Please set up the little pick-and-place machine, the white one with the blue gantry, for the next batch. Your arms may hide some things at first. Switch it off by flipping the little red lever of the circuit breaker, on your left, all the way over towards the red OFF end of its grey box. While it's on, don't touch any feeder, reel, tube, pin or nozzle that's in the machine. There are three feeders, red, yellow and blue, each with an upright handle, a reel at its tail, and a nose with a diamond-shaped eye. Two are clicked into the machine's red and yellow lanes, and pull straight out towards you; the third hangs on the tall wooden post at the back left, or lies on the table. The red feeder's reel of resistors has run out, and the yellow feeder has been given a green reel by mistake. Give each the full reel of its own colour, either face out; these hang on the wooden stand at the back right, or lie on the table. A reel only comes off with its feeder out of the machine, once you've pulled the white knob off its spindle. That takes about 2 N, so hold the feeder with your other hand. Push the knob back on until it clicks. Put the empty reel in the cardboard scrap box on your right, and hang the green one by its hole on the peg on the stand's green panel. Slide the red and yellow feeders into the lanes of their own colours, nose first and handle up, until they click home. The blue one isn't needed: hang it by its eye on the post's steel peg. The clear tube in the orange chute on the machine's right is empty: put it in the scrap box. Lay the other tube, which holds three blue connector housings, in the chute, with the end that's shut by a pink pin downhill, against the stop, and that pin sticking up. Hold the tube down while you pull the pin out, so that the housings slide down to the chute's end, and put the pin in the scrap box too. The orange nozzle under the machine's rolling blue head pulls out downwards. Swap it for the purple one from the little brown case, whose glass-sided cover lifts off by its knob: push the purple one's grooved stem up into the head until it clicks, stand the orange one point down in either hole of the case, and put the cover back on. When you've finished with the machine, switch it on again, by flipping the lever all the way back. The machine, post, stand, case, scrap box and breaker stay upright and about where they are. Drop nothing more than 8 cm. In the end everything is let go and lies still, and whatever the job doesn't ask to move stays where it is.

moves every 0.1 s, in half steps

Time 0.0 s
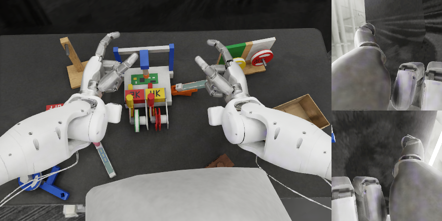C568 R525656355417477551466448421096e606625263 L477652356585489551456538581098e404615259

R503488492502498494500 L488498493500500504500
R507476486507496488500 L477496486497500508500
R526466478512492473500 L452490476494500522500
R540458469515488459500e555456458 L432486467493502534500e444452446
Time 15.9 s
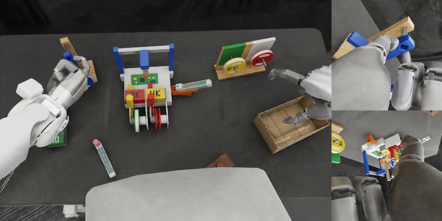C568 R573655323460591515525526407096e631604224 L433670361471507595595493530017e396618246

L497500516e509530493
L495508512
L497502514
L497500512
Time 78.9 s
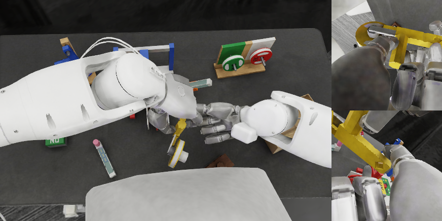C568 R512666317401489497511401503036e614613259 L509656306499600490591505542017e415590273

R496500500500500500473e495490508
R502502500500500500493e498490506
R502500500500500500493
R500500500500500500493
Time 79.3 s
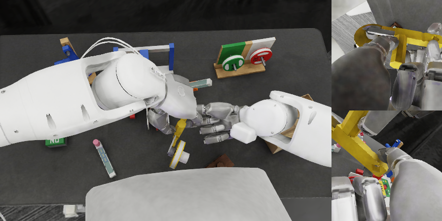C568 R512666317401488497512401503018e614612260 L509656305499600490591505542017e415590273

hold
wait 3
L500500500500500500521
L500500500500500500521
L500500500500500500513
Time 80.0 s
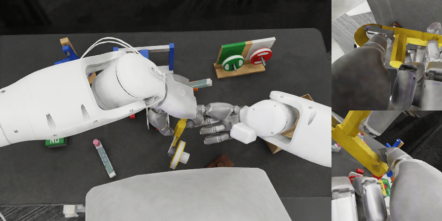C568 R512666317401489497511401503018e614612260 L509656305499600490591505542032e415590273

hold
hold
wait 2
L500484500
L500468502
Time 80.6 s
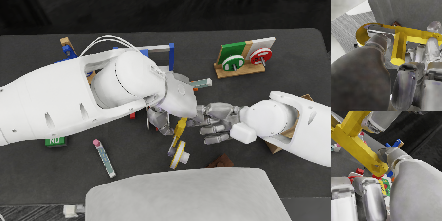C568 R512666317401488497511401503018e614612260 L509654306499600490591505542032e414589272

L500454504502498498500
L500446504
R506504504504494496490e491480513 L481458507503488492500
R510510507510488495490e486476521 L463474505503478486500
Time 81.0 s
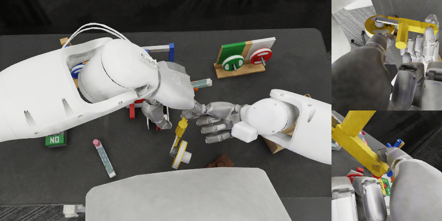C568 R513666318401490495510401502018e613610262 L507645306502600492589502546032e411586270

R511512511521476490490 L429490509505470484500
R515516511527466486490 L405498509506464480500
R517516511533454482490 L381508513506458478500
R517518513540448477490 L363516514506456480500
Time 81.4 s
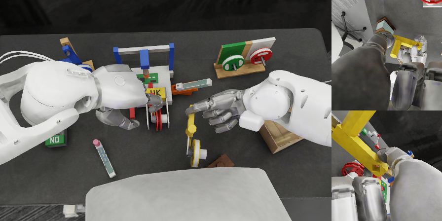C568 R517670321407507465501402479018e607607268 L484645309520598500570486570032e393589248

R513518511544446475490e448462544 L358520515503456482500
R511520509544444475490e447458542 L360522515503456482500
R509520509542444473490 L363524514501458482500
R510522507542446471490 L365524514501458482500
